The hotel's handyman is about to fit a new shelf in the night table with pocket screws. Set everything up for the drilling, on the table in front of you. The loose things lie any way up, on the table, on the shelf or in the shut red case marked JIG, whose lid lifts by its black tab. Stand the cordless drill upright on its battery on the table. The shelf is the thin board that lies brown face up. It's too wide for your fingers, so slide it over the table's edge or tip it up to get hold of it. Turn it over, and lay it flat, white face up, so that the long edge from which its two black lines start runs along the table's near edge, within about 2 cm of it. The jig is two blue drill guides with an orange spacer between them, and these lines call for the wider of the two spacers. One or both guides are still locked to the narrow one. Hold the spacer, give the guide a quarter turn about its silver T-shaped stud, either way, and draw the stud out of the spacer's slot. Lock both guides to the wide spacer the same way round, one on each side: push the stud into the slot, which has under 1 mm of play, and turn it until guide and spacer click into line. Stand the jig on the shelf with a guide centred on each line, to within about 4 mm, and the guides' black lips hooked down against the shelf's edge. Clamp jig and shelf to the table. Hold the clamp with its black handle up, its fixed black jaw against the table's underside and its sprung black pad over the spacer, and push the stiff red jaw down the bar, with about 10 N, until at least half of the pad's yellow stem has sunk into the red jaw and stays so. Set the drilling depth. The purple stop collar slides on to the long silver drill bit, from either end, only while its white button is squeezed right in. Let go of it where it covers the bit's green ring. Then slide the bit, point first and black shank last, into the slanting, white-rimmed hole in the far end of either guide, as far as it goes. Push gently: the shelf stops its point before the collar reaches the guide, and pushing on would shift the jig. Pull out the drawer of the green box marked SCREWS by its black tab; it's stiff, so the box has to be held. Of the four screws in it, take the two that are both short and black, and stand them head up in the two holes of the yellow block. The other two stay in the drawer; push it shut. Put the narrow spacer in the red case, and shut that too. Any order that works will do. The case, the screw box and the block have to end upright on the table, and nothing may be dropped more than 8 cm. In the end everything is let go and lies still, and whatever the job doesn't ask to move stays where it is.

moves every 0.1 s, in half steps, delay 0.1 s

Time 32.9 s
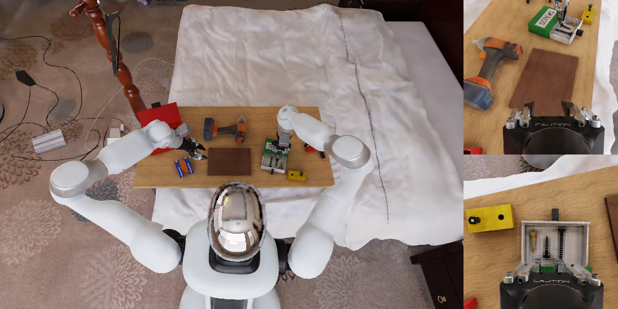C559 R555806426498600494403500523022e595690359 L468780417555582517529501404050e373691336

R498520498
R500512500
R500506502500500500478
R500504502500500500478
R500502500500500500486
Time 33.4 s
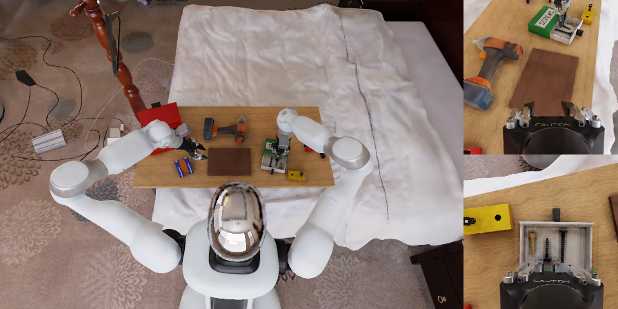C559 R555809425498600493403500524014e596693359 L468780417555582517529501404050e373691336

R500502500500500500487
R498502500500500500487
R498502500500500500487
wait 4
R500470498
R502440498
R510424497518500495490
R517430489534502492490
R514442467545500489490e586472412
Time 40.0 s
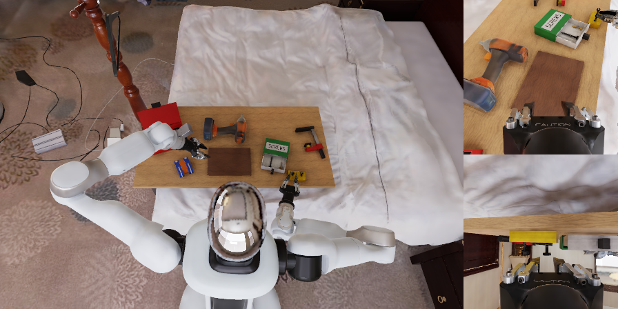C559 R572798403530517594405500530025e628752304 L469780419554581522534502406050e373692336

R476446536464480500505e529432480 L610528463506476494500
R479422574464474500508e527426486 L607530459504478494494
R477432580460472503506 L610530461503478492494e553502571
R482438587462474501509 L608532465503476492494e566510582
R486448591462474501506 L606532463504478494500
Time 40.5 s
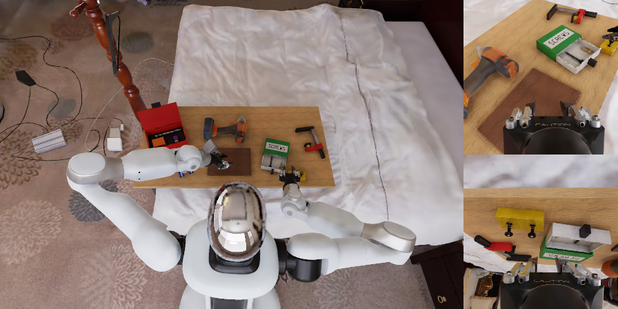C559 R564791411510554584400507507034e633737303 L497788413552575541560503420045e382696350

R490466587462476501507 L600528465504480494500
R496474582468480500505 L592526468504482494500
R493488573470482500506 L582524472504482494500e583552571
R494494567470486500500 L576522473502484496500e580558561
R496500554476488500505 L565518478502486496500
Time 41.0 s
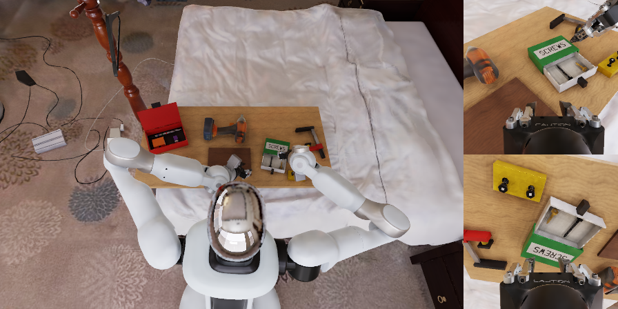C559 R560788426494578563401506484043e630736317 L517793408546570554574503432043e400702368

R505502548482490497500 L553512486502490496500
R507512538482490497500 L543512489502490496495
R507510540482490497500 L543512491502488496495
R508506534486494497500e461392547 L551516487502486496495
R512500527490496495500e464418534 L557516488504486496500
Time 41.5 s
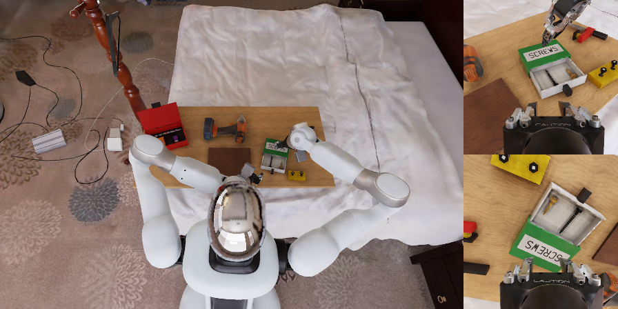C559 R556792436486589543404499471047e624709335 L531797404542567561582502443039e419712378

R511498515 L567520485504484496500e592566522
R509496507 L573520485504482496500e599574515
R504498500e496478498 L549514487500490496500
Re496478498 L520504497
R500496502 L498498506
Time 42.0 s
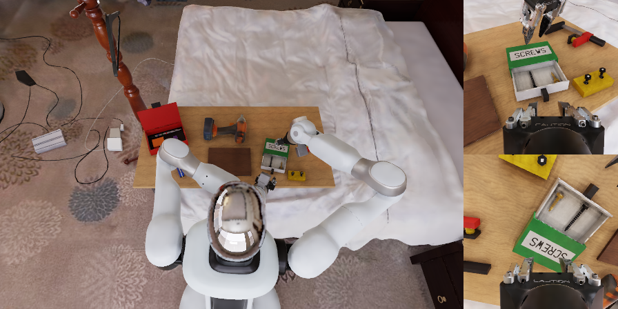C559 R557792439487591540404500470047e619699339 L544800401536565567588500452037e438724382

R498498500
hold
hold
hold
hold
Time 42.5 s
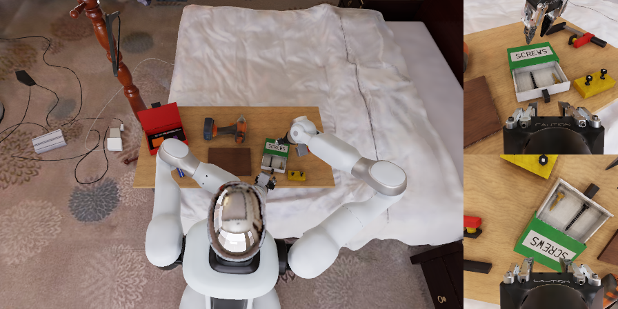C559 R558792439488591540405500470047e619698339 L544800401536565567588500453037e438724382

hold
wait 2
R497518510 L505508512
R493536518500502500500 L509516521
R495548522 L510522527
R497548522e472488530 L512522525
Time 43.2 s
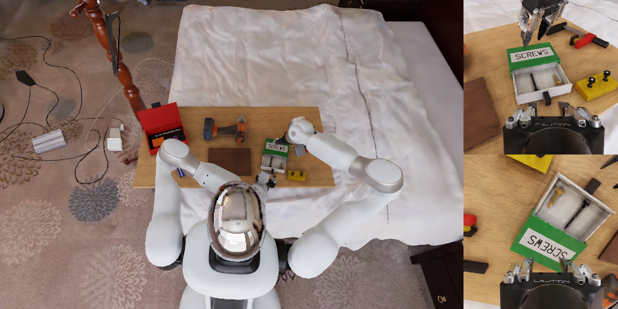C559 R556795441487591540404500470047e617698342 L545802404536565567588500453037e438725382

R501534514e475476522 L510520525e500528498
R510518505 L510520525e498532496
R508510503 L505514516
R504512504 L503504508
R504510502e488480505
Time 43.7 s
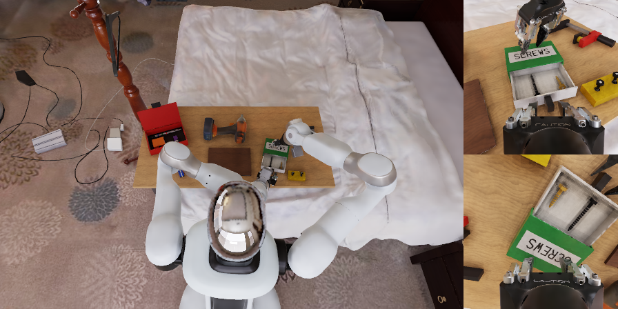C559 R555801444487591540404500471047e613696346 L547806409536565567588500453037e438729381

R504508498e490480505
R508508495
R506508496
R506508496
R506508496
R506508496
R506506496
R506506496
R506506496
R506506496
R506506496
R506506496
R506506496 L505500522
R506506496 L511500543
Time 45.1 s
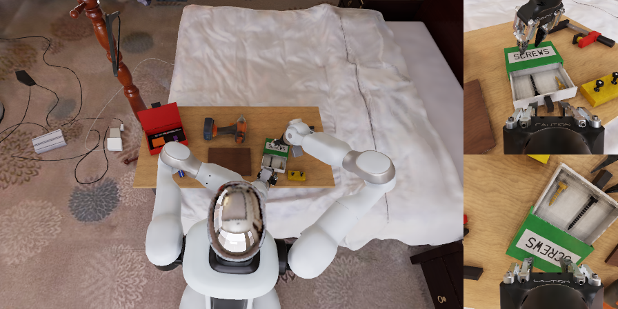C559 R555801444487590541404500471047e612694347 L548806410536565567588500452037e438730381

R504506496 L508498562
R504506496 L508496564e492522497
R506506496 L508494566e492530495
R504506496 L506496564
R504506496 L504496554
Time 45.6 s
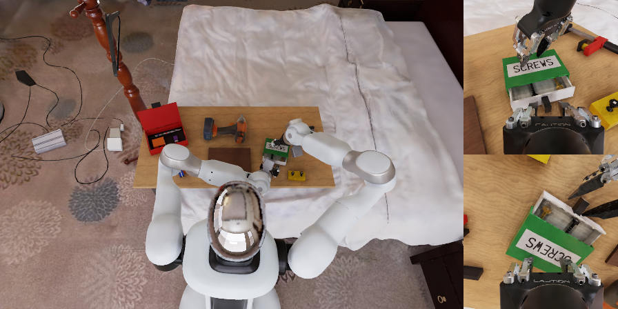C559 R555801444487590541404500471047e612694347 L552806422537565566587500451037e438733381

R504506496 L501498544
R504506496 L500498534e498520496
R504506496 L500496530e496524494
R504506496 L497498520
R500506494 L495496514
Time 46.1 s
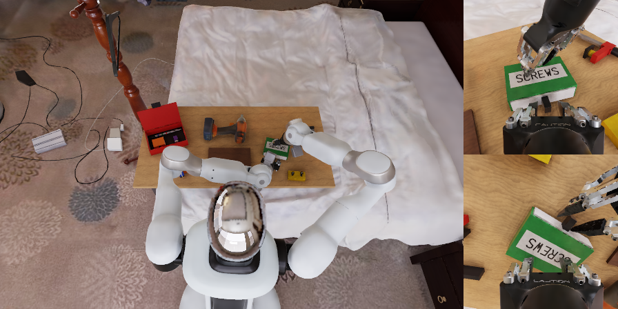C559 R556801445488590541404500471047e612694347 L553806429537565566588500452037e438736380

R500506494 L490496499
R500506494 L487496485
R500506494 L491498485
R500506494 L499502488e496512496
R500506494 Le496510498
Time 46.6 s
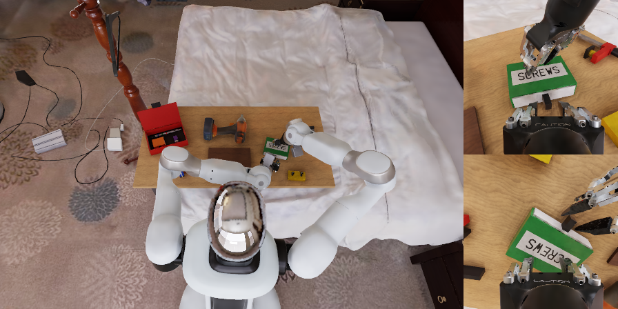C559 R556801445488590541404500471047e612694347 L552806427536564567588500453037e437736380

R500506494
R500506494
R500506494
R500506494
R500506494
R500506494
R500506494
R500506494
R500506494
R500506494
R500506494 L489480479500504502500
R500506494 L475460458498506504500
R500506494 L453446461495520508493
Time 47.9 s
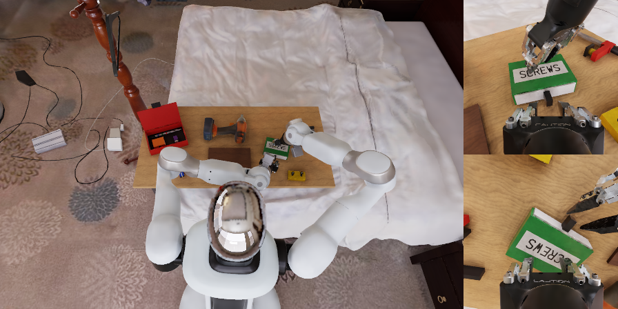C559 R556801445488590541404500471047e612694347 L550804425536565567588501452037e433735380

R500506494 L434442476491534515494e395446487
R500506494 L410442504489538519490e382428476
R500506494 L412450508487540521493
R500506494 L407460524490540523490
R500506494 L410472530490540523493
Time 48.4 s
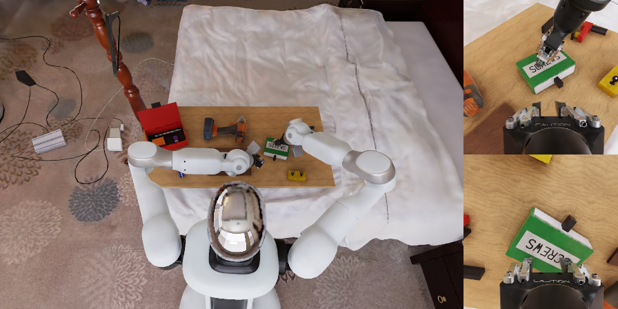C559 R556801445488590541404500471047e612694347 L532792420543578546566507425025e412718375

R500506494 L407486546490538523490e480344469
R500506494 L408492556490538523493e512340473
R500506494 L402506567490538527491
R500506494 L403514573490536527494
R500506494 L413524578490534523494
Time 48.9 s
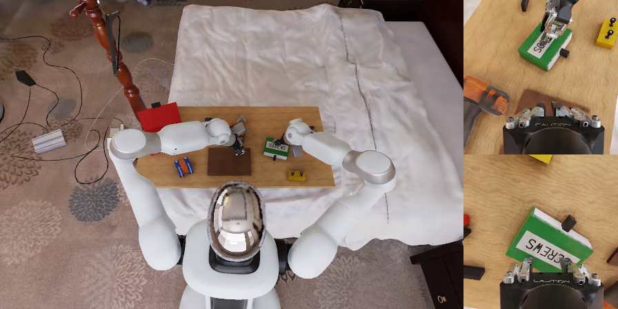C559 R556801445488590541404500471047e612694347 L514790426541588522534507406013e408692370

R500506494 L421530581491534521500e584468520
R500506494 L426538587492532523492e596490530
R500506494 L424542591494530524494
R500506494 L456528563497514512500
R500506494 L480512529
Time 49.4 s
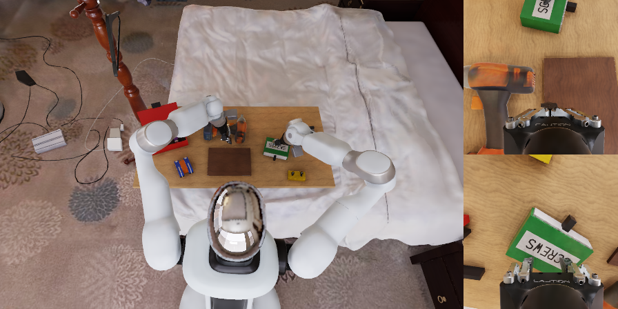C559 R556801445488590541404500471047e612694347 L497798443528596500501500400000e426689375

R500506494 L496500506
R500506494
R500506494
R500506494
R500506494
R500506494
R500506494
R500506494
R500506494
R500506494
R500506494
R500506494 L500532500
R500506494 L500564502
R500506494 L500558498
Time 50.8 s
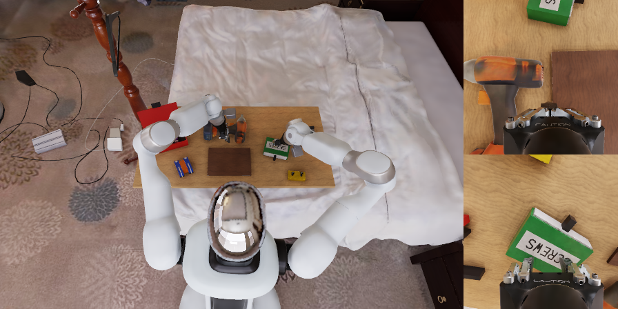C559 R556801445488590541404500471047e612694347 L494801447526596501500501400000e428692377

R500506494 L500530500
R500506494 L500510506
R500506494 L500514502e494520504
R500506494 L501508488e484512499
R500506494 L503502478
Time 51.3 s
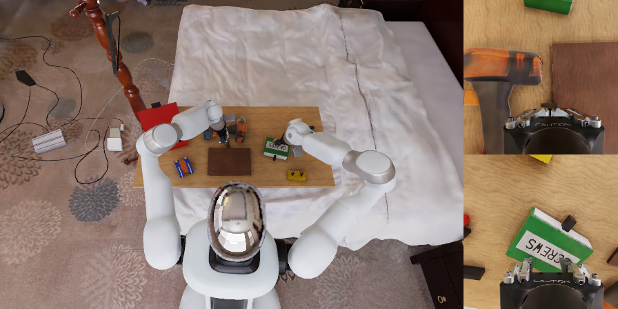C559 R556801445488590541404500471047e612694347 L494810447525597500500501400000e429698379

R500506494 L503500460
R500506494 L502500446
R500506494 L504500436
R500506494 L504500436
R500506494 L504500438
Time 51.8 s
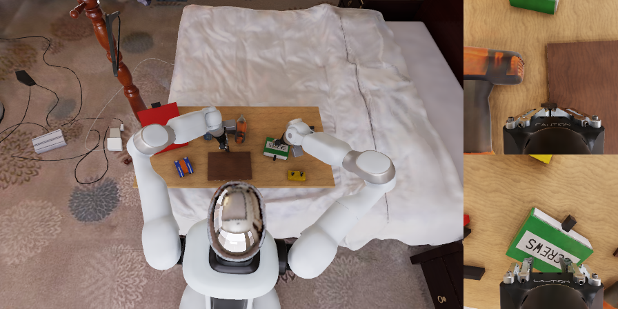C559 R556801445488590541404500471047e612694347 L494811437526597502501501400000e422695376

R500506494 L504500438
R500506494 L504500436
R500506494 L504500436e487472485
R500506494 L503500450e499470490
R500506494 L500500468
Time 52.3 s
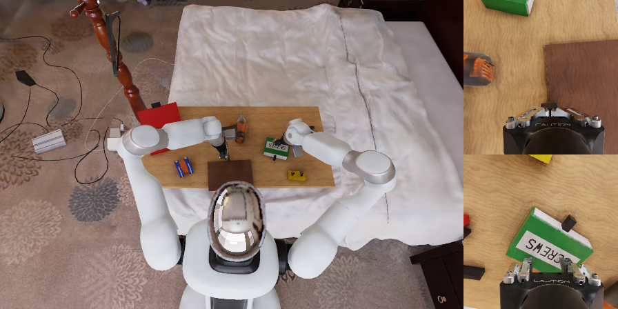C559 R556801445488590541404500471047e612694347 L494811424526596501501501400000e416690373

R500506494 L501498484
R500506494 L501498490
R500506494 L500498496
R500506494
R500506494
R500506494
R500506494
R500506494
R500506494
R500506494
R500506494
R500506494
R500506494
R497478490500502504500
R495448484501504508500
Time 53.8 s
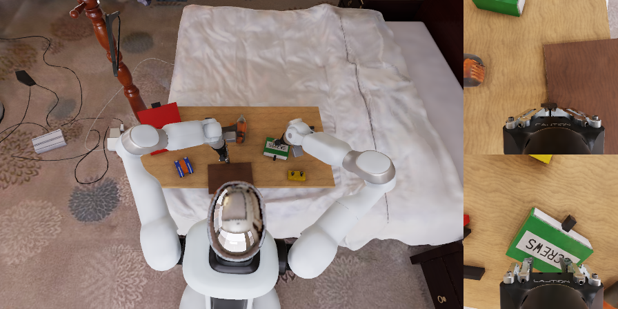C559 R556801445488590541404500471047e612694347 L494810422526597500500500400000e416688372

R480442465506510526500
R463448450511518541500e563504418
R459474425509520551500e571528401
R455480421512520553500
R456490417512522553500
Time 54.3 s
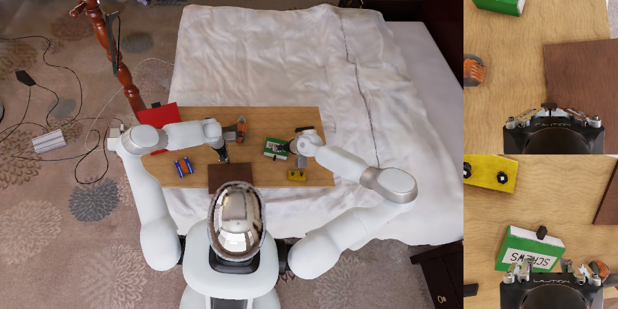C559 R550793431468582548405472484047e625697329 L494810421526597500500500400000e416688372

R452496413510522553500
R454502413508522554500
R458504415510522553500
R460512416510522553500e518552417
R460518414508524554500
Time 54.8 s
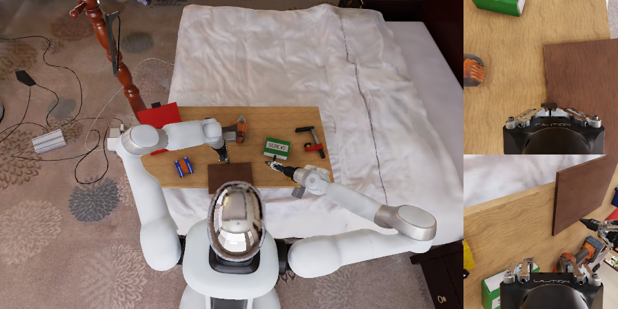C559 R541794413447558561424435496047e636709306 L494810421526597500500500400000e416688372

R462524414507524552495
R462530412507522552495
R466538416505520550495
R467544420505520546500
R471546430505518540500
